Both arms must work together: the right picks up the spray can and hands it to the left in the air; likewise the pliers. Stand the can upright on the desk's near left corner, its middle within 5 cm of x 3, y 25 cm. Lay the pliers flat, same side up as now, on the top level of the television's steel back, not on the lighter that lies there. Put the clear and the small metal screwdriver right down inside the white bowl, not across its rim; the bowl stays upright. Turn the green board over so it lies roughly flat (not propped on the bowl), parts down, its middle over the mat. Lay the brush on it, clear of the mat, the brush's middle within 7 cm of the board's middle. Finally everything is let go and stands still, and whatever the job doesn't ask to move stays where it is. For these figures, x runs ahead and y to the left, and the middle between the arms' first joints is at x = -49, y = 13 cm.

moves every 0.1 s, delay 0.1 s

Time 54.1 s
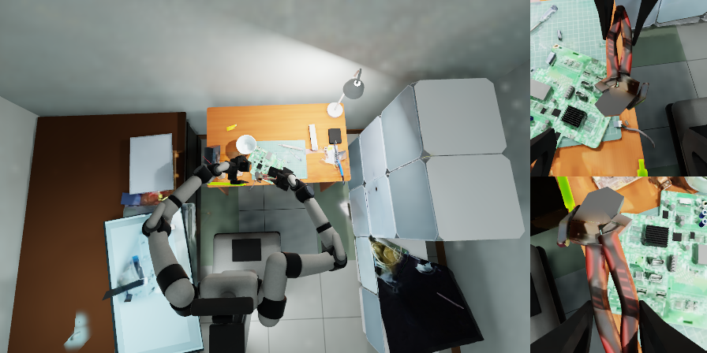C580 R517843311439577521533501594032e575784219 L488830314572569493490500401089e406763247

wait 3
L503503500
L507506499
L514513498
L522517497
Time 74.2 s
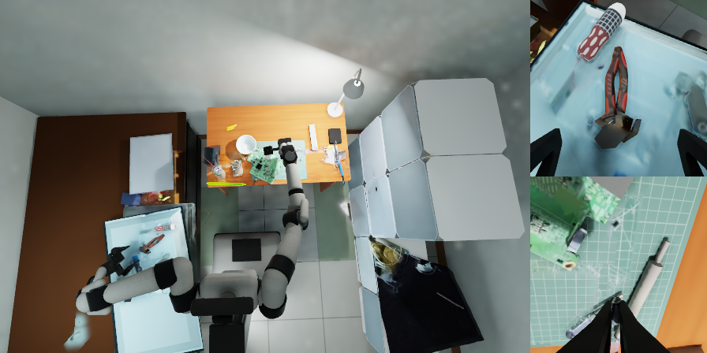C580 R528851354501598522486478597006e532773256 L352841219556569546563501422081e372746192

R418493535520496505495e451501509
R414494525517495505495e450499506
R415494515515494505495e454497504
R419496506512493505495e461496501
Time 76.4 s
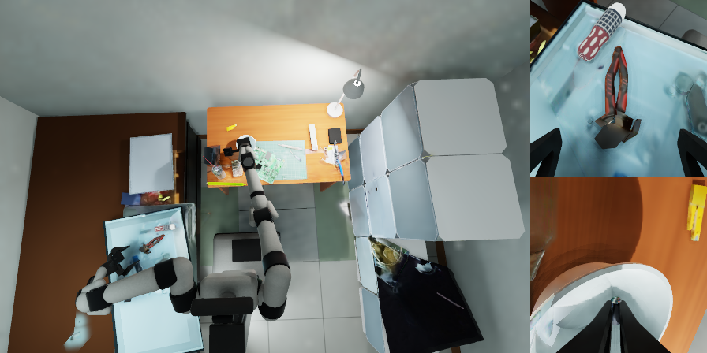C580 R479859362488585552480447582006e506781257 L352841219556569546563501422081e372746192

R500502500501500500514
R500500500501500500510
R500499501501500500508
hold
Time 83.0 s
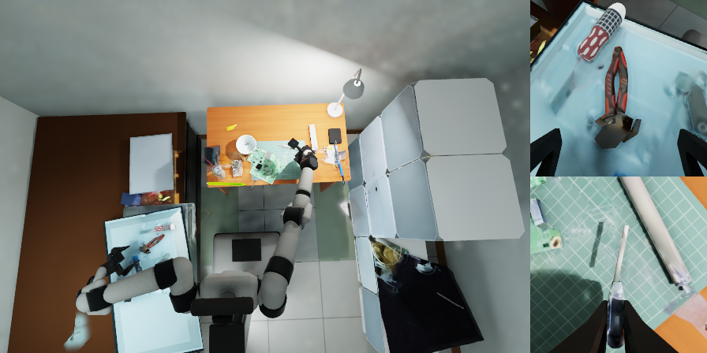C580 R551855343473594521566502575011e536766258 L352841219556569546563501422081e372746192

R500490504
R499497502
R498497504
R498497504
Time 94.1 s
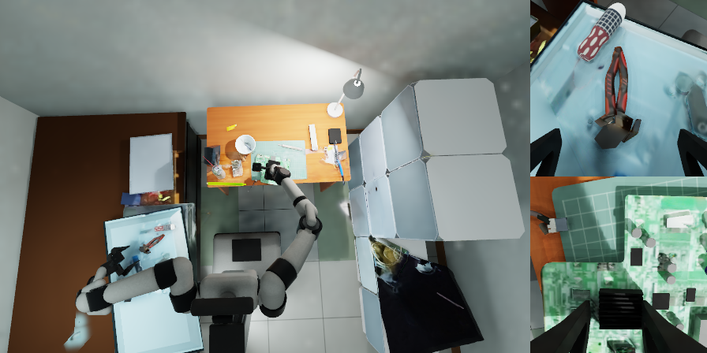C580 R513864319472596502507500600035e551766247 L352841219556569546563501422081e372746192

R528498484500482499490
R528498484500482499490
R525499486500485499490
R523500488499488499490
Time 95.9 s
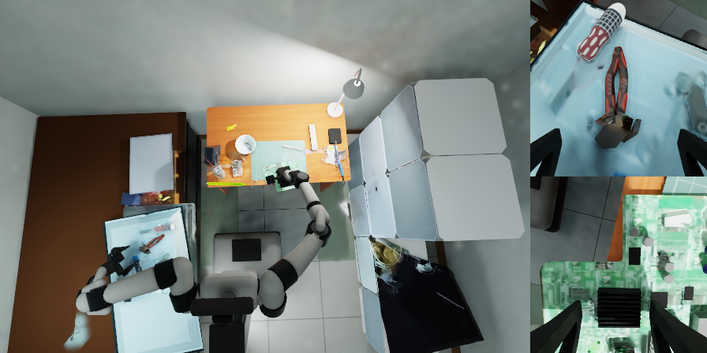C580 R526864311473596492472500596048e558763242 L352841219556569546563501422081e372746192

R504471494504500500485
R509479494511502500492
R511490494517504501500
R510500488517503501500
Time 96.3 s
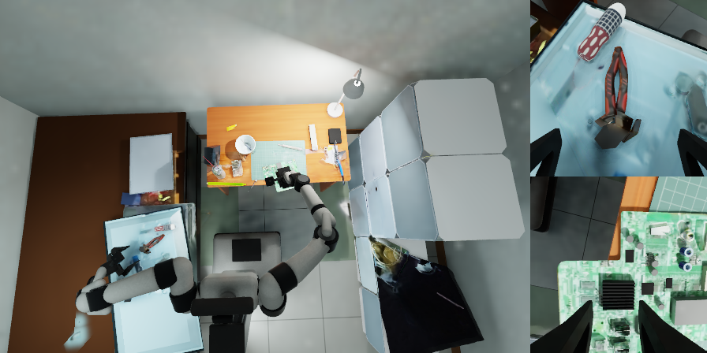C580 R526855309471595507474485595032e564756237 L352841219556569546563501422081e372746192

R511504487518503501500
R510502490519503502500
R509504488518503502500
R510506487518504501500
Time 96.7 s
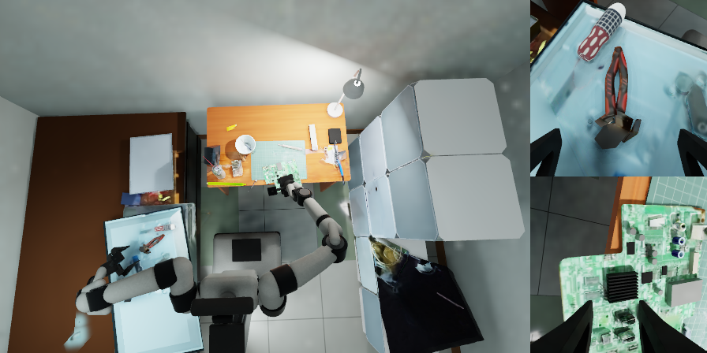C580 R529856305469589533478459589032e569753229 L352841219556569546563501422081e372746192

R508505486518504501500
R507504486518503502500
R507504487519503502500
R508505486518503502500
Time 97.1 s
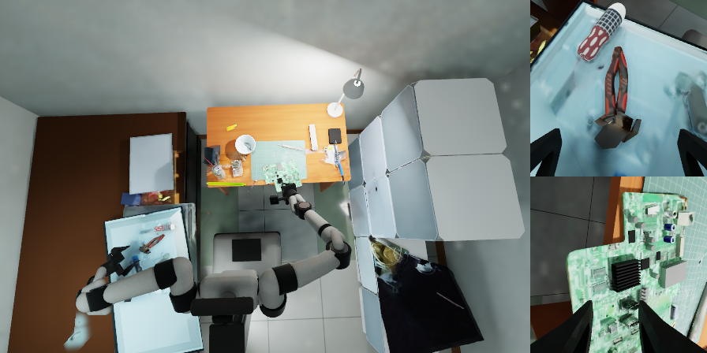C580 R532857302469575559484435574032e572755224 L352841219556569546563501422081e372746192

R506506485518502502500
R506505486518503502500
R505505485518503502500
R506506485518503502500
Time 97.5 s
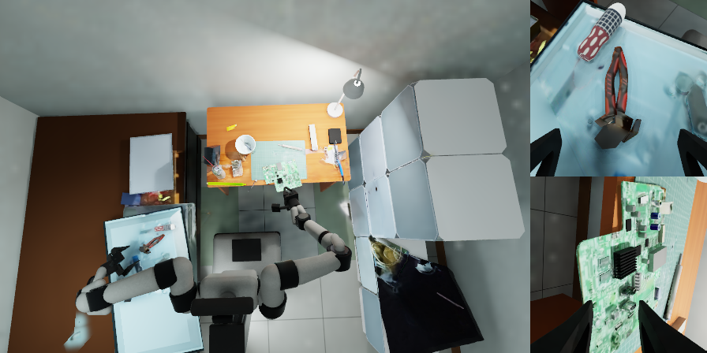C580 R533857299469555577488417555032e576764219 L352841219556569546563501422081e372746192

R511510478518504502500e522564434
R514518469519504501500e512575421
R511518465522503501500e494590402
R507520468521502500500e481588409
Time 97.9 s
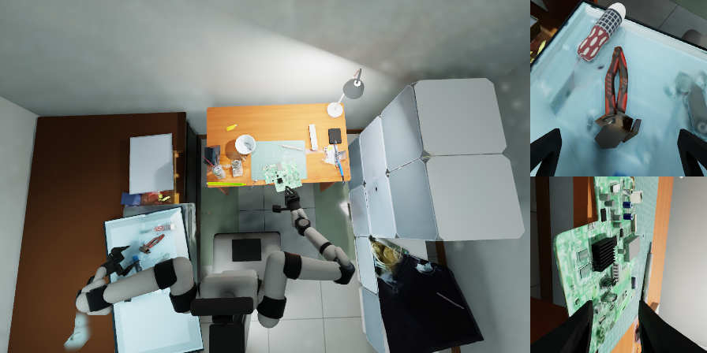C580 R536856301471537588494407537032e578783202 L352841219556569546563501422081e372746192

R505524467518502499500e470580417
R503528468512503500500e464567431
R501528476504503502500e468544456
R497515492501501503500
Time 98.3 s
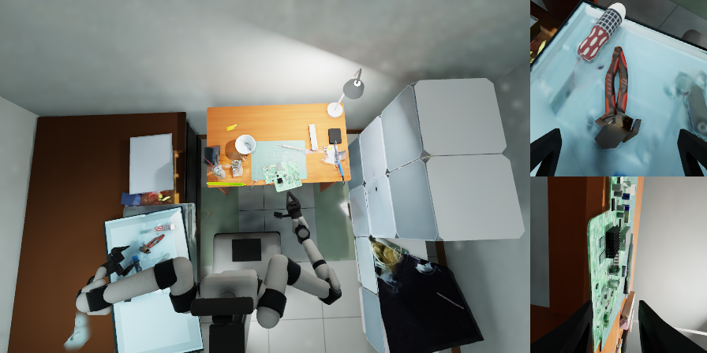C580 R537863293473522594493402520032e572803184 L352841219556569546563501422081e372746192

R499499506
R499498508e487513495
R497502505e483516491
R497505502
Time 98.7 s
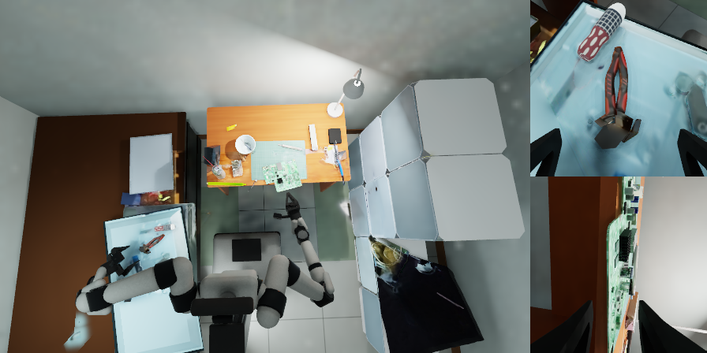C580 R538864295473518594493402517032e566810180 L352841219556569546563501422081e372746192

R496507500
R498504501e490508495
R496502499e491507494
hold
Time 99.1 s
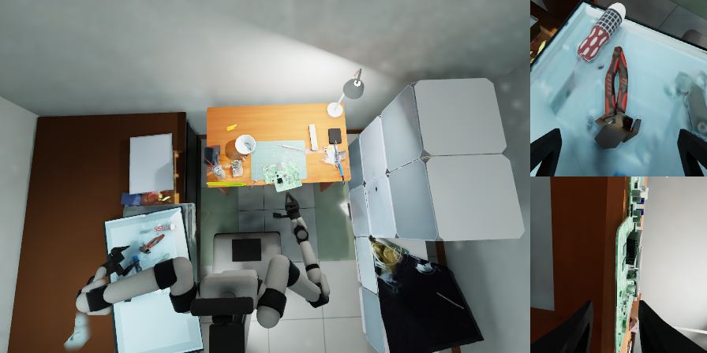C580 R537865295473519594494402518032e563813178 L352841219556569546563501422081e372746192

R497501499
R498500500
hold
hold
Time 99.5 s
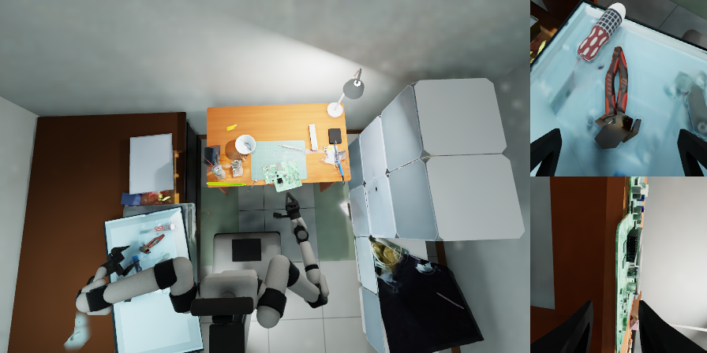C580 R537866294473519594494402519032e562813178 L352841219556569546563501422081e372746192

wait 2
R497501506501500500500
R495502511502501501500
R494503518504501502500e478518510
R494502522506501502500e473521514
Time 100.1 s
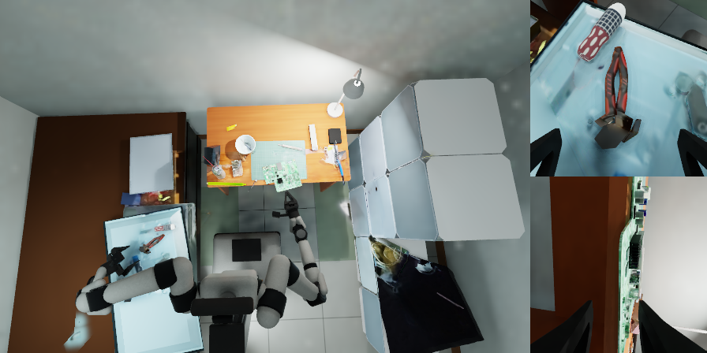C580 R535868298472518594494402517032e559816180 L352841219556569546563501422081e372746192

R496501519506503502500
R497497516505502502500
R496498509503501502500
R499499505e484509501
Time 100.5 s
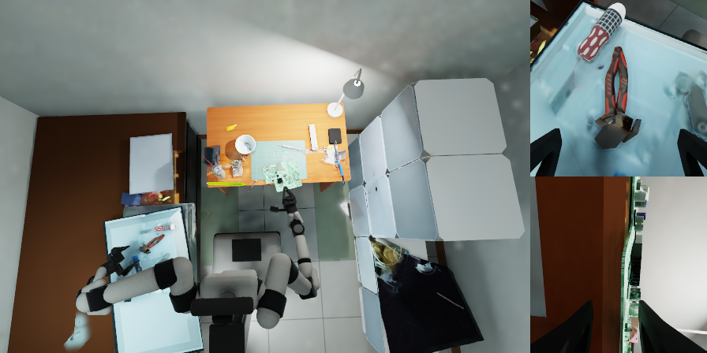C580 R534868304475513596496401513032e552821184 L352841219556569546563501422081e372746192

R498499502502500500468e485509498
R501500501501501501468
R501503498500500500483
R501504498
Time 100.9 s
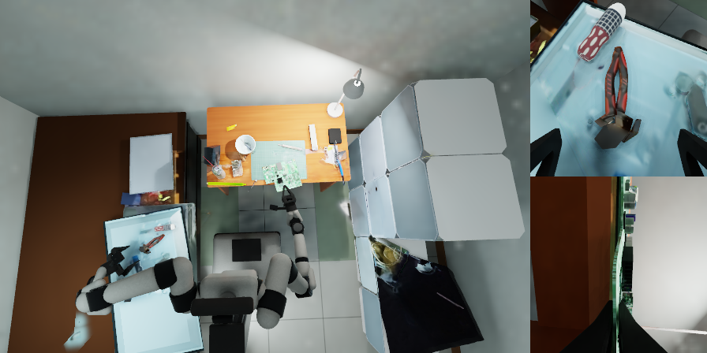C580 R533866305474510596497401510004e549823185 L352841219556569546563501422081e372746192

R501504498
R501504498
R501498498500500501497
R501492498
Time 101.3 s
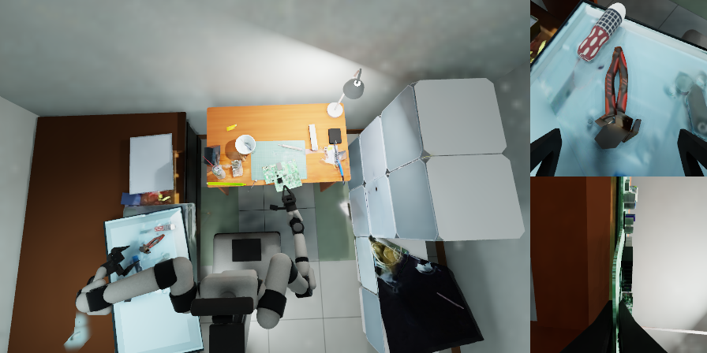C580 R533866305474510596497400509004e549823184 L352841219556569546563501422081e372746192

R500485499499499507498
R500480501499498512498e493503492
R500479502499497516498e491505494
R499480502498497519498
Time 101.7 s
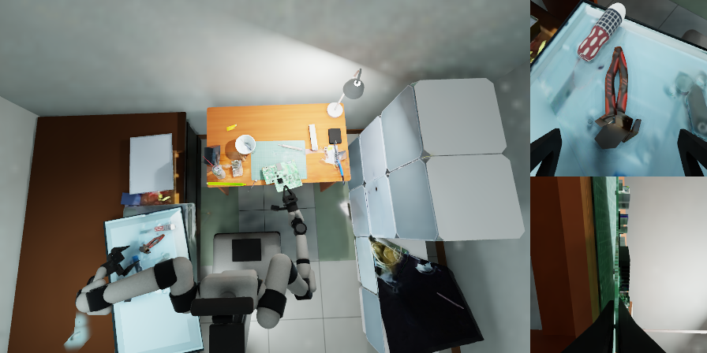C580 R534861304470509595510401512003e549823182 L352841219556569546563501422081e372746192

R496479502498496520498
R501478503498496519498
R500478503498496518498e493503500
R500479503497496518498e493504500
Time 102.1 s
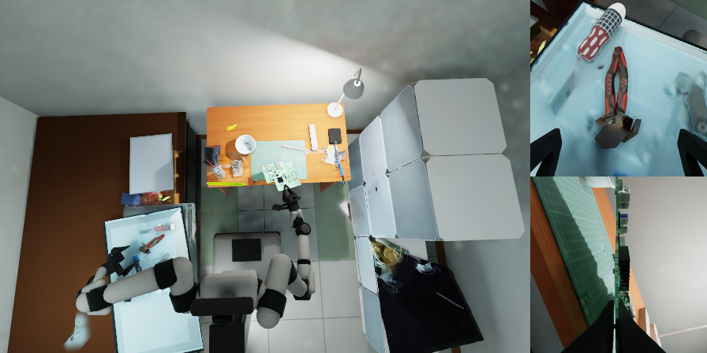C580 R533855304462505592535409520003e548823182 L352841219556569546563501422081e372746192

R501479504496497519498
R498481503495495518498
R500481503494495517498
R501482503494495516498
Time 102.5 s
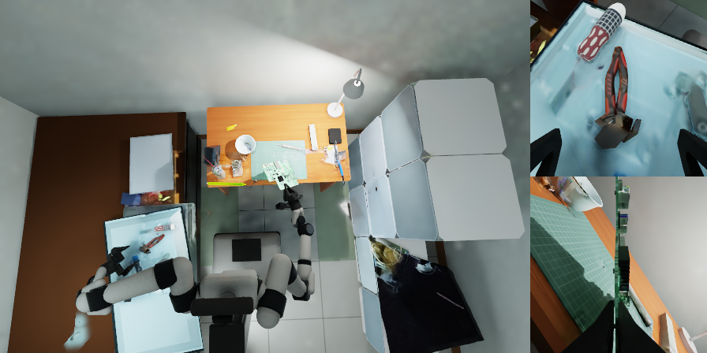C580 R532850305457503590558424530003e548823181 L352841219556569546563501422081e372746192

R501482503494495516498
R501482503493495516498
R500482503492496516498
R501485503492497516498
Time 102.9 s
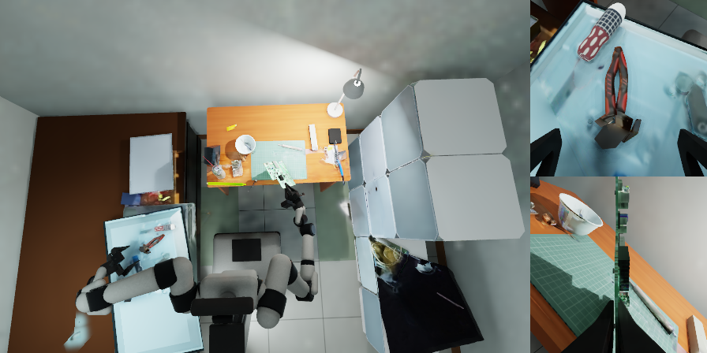C580 R532845305450502587572444542003e551821181 L352841219556569546563501422081e372746192

R500487503492498517498
R500490502491498517498
R500490502491499516498
R500490503491499516498
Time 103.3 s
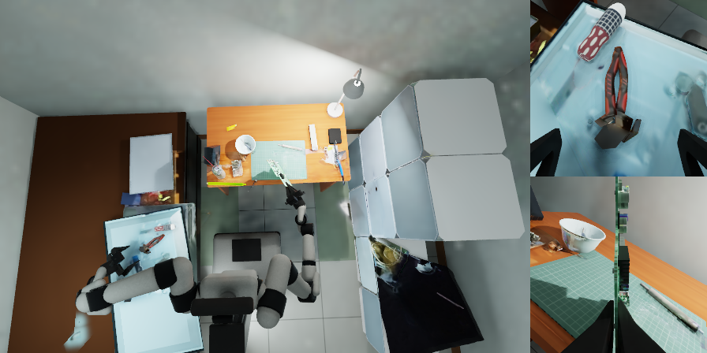C580 R533843306448501586580466549003e553820180 L352841219556569546563501422081e372746192

R499490502491499516498
R499490502491499516498
R500491502491499516498
R499493502491499517498
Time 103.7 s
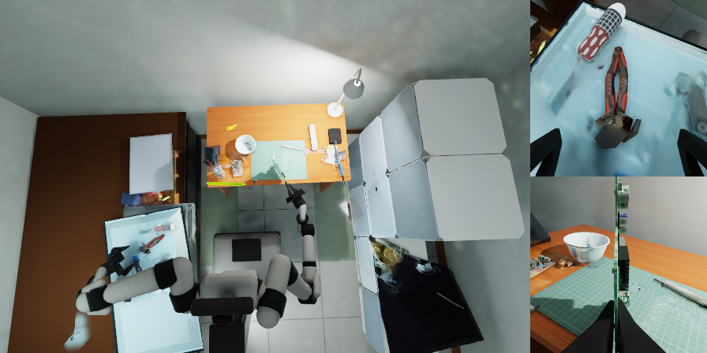C580 R533841306448501585585497552003e553820179 L352841219556569546563501422081e372746192

R499494502491500517498
R498494502491500517498
R498495502491500516498
R498495503491499516498
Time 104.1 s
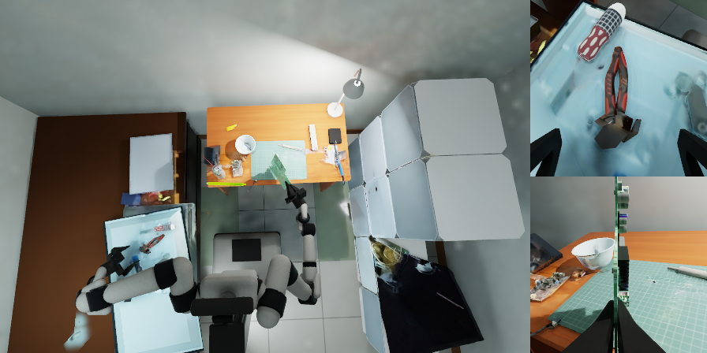C580 R533842306448502585583525550003e553820178 L352841219556569546563501422081e372746192

R499495503491500517498
R499495503492501517498
R499496504492501517498
R500498504492502518498
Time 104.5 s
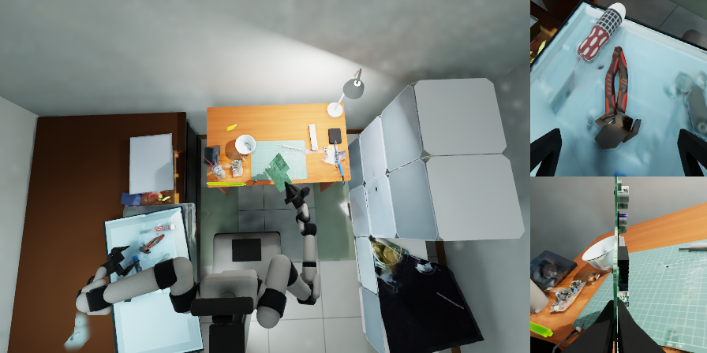C580 R532843306447502585573551545003e552821178 L352841219556569546563501422081e372746192

R502501505492503517498
R502504505491504517498
R501504505491504517498
R500503504492504517498
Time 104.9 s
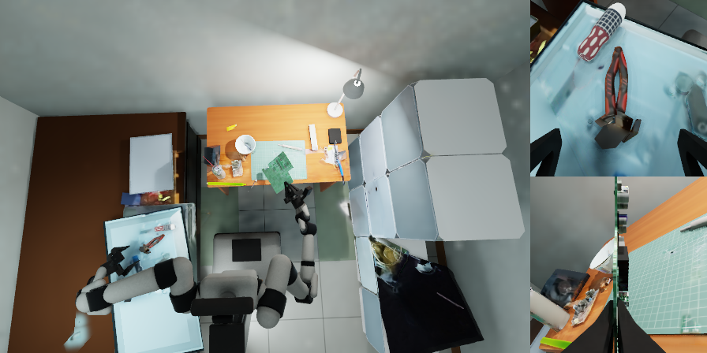C580 R533846307451501587560573533003e549822179 L352841219556569546563501422081e372746192

R500504504492503517498
R499506504491503518498
R499507505492503518498
R499507504493503518498
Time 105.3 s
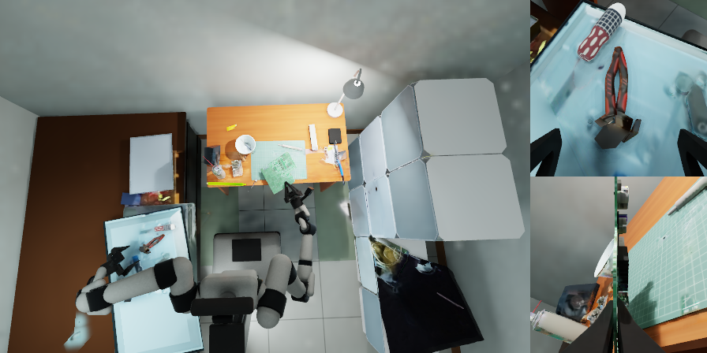C580 R534850307455501589544587521003e546824181 L352841219556569546563501422081e372746192

R498509504492503518498
R496510504492502519498
R496509504493502518498
R497508505493503518498
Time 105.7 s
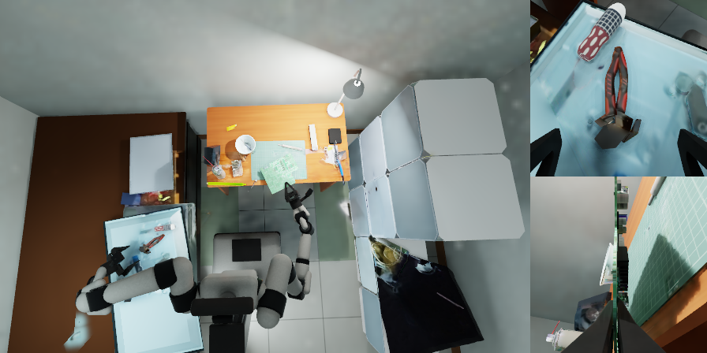C580 R535857308460501592519598507003e542826183 L352841219556569546563501422081e372746192

R496509504495502515498
R496510504496501512498
R497509504498500508498
R496507504500499504498
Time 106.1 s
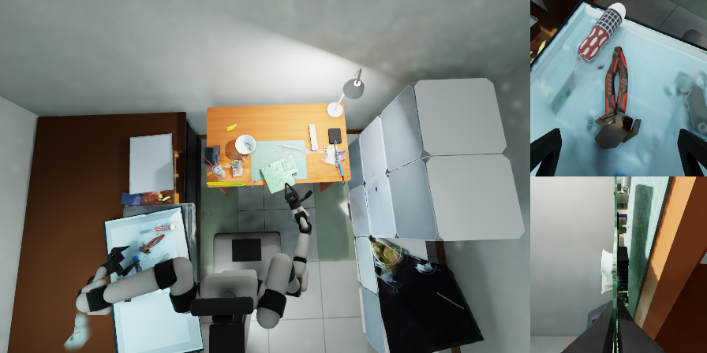C580 R535864308464503593503600498003e540827185 L352841219556569546563501422081e372746192

R495502504
R495502502
R496502501500499501514
R496501500500499501512
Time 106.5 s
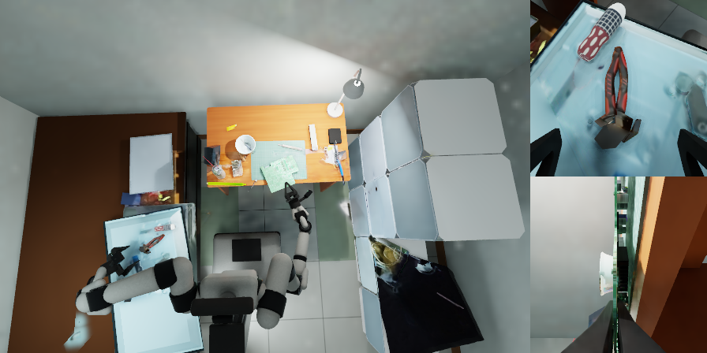C580 R535864309464501593501600500004e540827187 L352841219556569546563501422082e372746192

R496499500500499500508
R495497501
R496498501
R496498500
R497498497
R499498494
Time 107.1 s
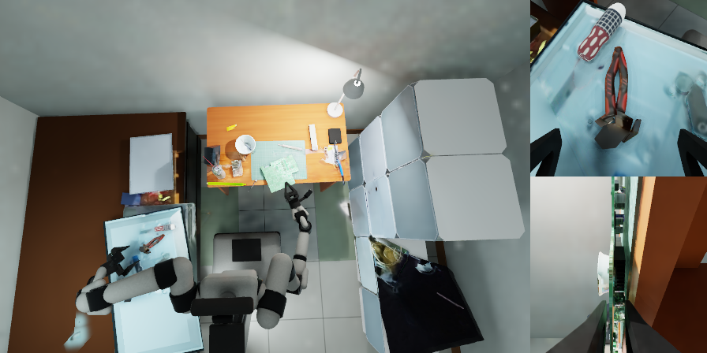C580 R534864309463501593501600500013e539827187 L352841219556569546563501422082e372746192

R503499490
R506500488
R509499488
R508498489
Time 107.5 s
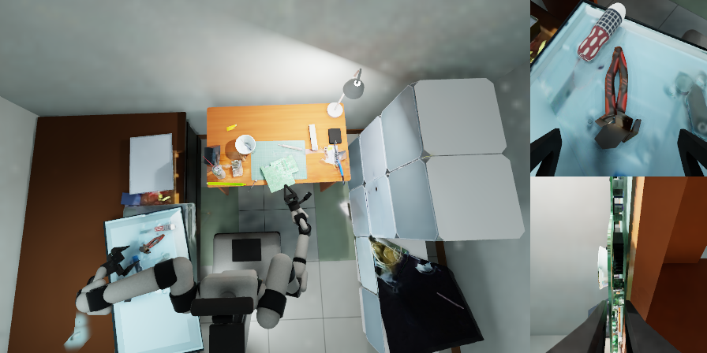C580 R534865305463501593501600499013e539827184 L352841219556569546563501422082e372746192

R508497489501500500540
R508497489501500500540
R507497492501500500540
R506497494501500500540
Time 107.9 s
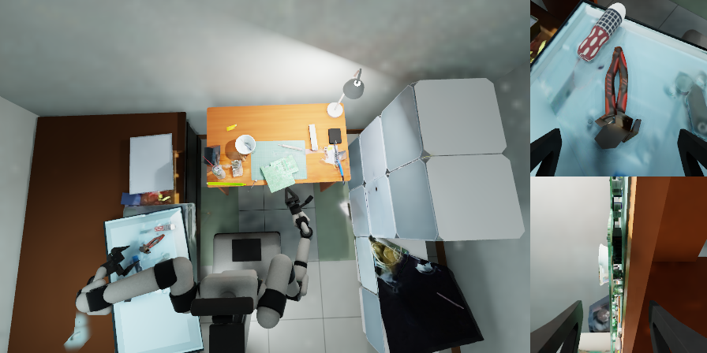C580 R536865301463501593501600499058e539827180 L352841219556569546563501422082e372746192

R505496494501500500532
R506496494501500500515
R505498495
R505497496
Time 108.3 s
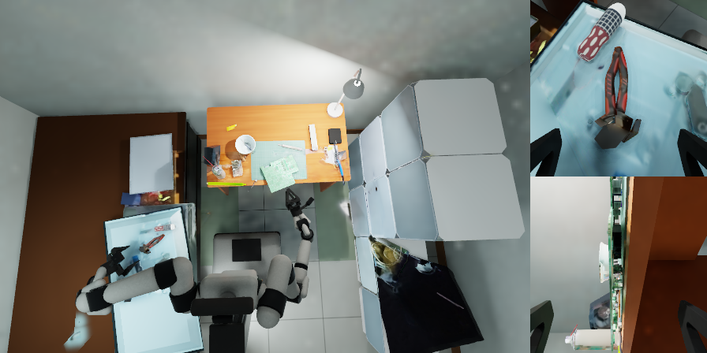C580 R537865298463501593500600499089e539827178 L352841219556569546563501422082e372746192

R505496496
R506496495
R505497496
R504497498
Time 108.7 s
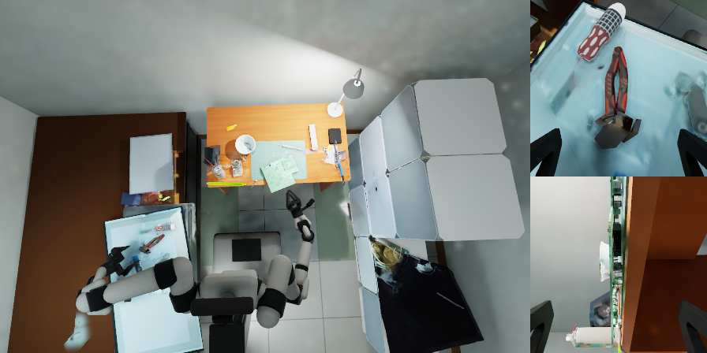C580 R538865297463501593501600499089e540826177 L352841219556569546563501422082e372746192

R503496500
R503496500
R504496500
R503498500
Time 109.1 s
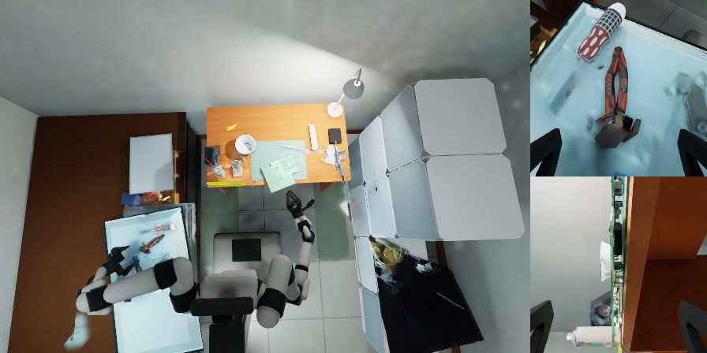C580 R538865297463500593501600500089e540826177 L352841219556569546563501422082e372746192

hold
hold
hold
L505501504500501500460
L509501509500502500460
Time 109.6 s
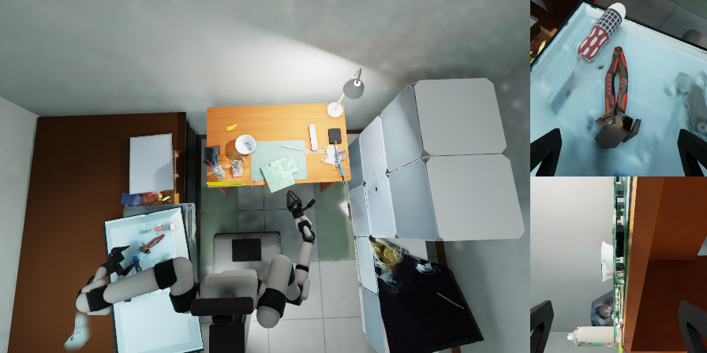C580 R538864297463500593501600500089e540826177 L353841220557569545562500422067e372745192

L515500518501504500465
L518499523501505500485
L521499527501505500500
L522499529501506500500
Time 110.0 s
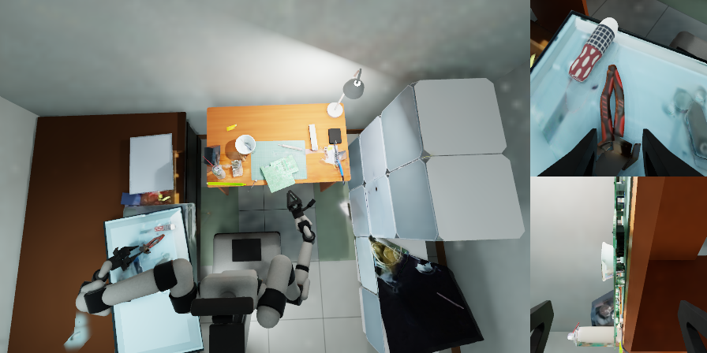C580 R539864297463500593501600500089e540826177 L360842227560569541557499418031e373742191

L523499529501506500500
L522499530501506500500
L524500530502506500500
L525500530502507500500
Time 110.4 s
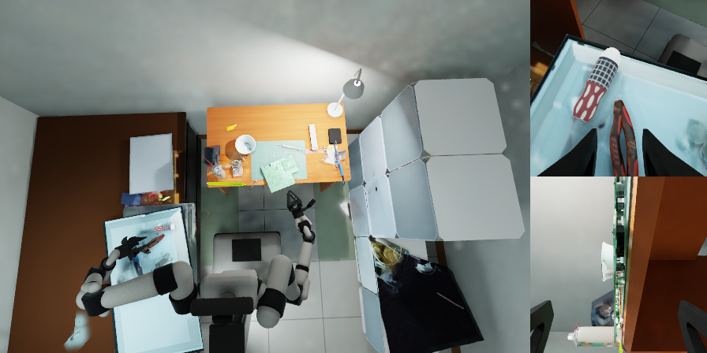C580 R539864297463500593501600500089e540826177 L369842237563569536550500413031e374739191

L525500529501507500500
L525500529501506500500
L526500528501506500500
L525501528501507500500
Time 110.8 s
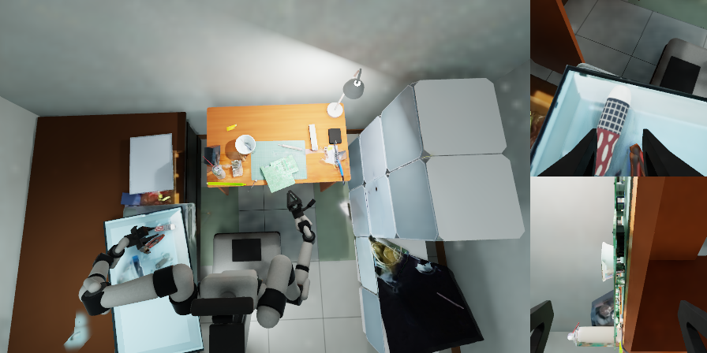C580 R539864297463500593501600500089e540826177 L379842247566569530542499409031e374739193

L525500530501507500500
L526500528500507499500
L527500527500507499500
L526501526500507500500
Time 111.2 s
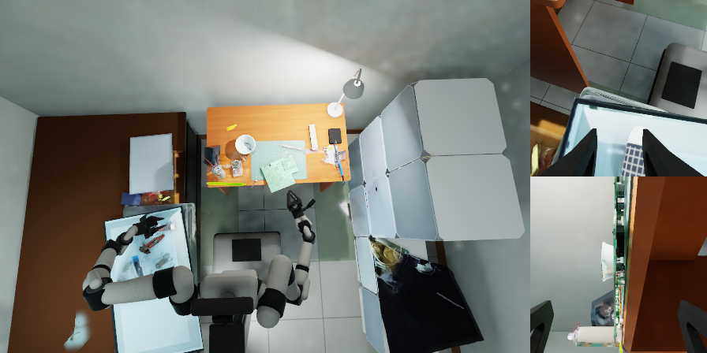C580 R539864297463500593501600500089e540826177 L388842259568569525535500406031e373741197

L527501526500508500500
L528501526500508499500
L528500527500508499500
L527501526500508500500
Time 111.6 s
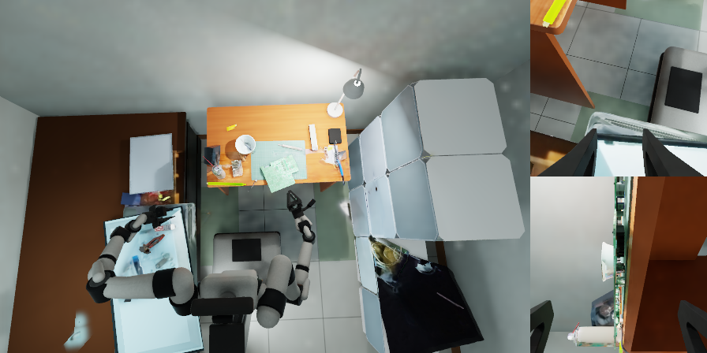C580 R539864297463500593501600500089e540826177 L398843269570568519526500403031e374745202

L526501526500507500500
L527501525500507500500
L525501525500507500500
L525501526500508500500
